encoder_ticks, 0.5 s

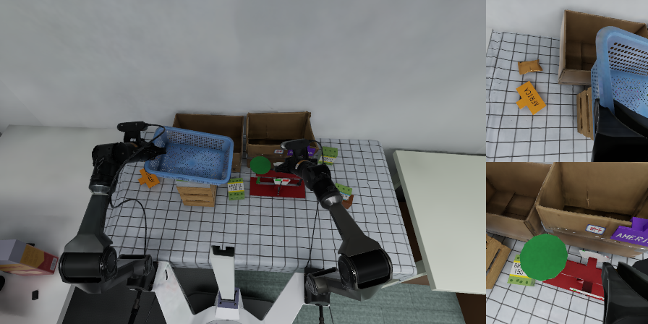R joints 20 78 -62 0 33 1, 371 -179 238, 66 21 -72, 30 -96 -1, 8. L joints 5 70 -73 -13 58 3, 332 279 302, 62 -13 -78, 1 -98 18, 5. Camera -155 -40 1026, 54 3 -84, 7 -100 2
2275,2937,1339,2044,2427,2062,8,2106,2841,1223,1901,2709,2081,5

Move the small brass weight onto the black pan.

2146,2883,1450,2049,2368,2044,2,2106,2841,1223,1901,2709,2081,0
